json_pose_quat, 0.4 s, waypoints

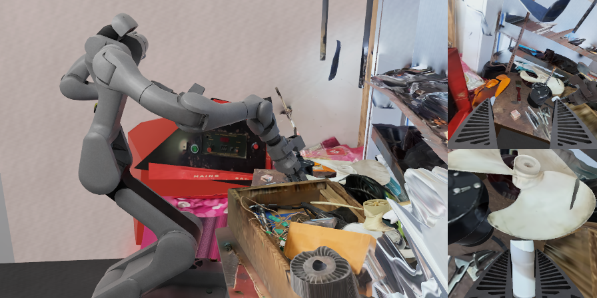R 665 -26 63, 50 13 -86, 59 -78 22, 46. L 357 246 241, 93 -3 -36, 10 -94 32, 119. Camera 548 -1765 858, -10 93 -34, 99 11 0
{"right": {"position": [0.665, -0.026, 0.063], "rotation": [0.024, 0.904, 0.332, 0.267], "gripper": 0.046}, "left": {"position": [0.357, 0.246, 0.241], "rotation": [0.108, 0.812, 0.134, 0.557], "gripper": 0.119}}

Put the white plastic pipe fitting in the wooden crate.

{"right": {"position": [0.603, -0.049, 0.148], "rotation": [0.007, 0.902, 0.347, 0.257], "gripper": 0.042}}
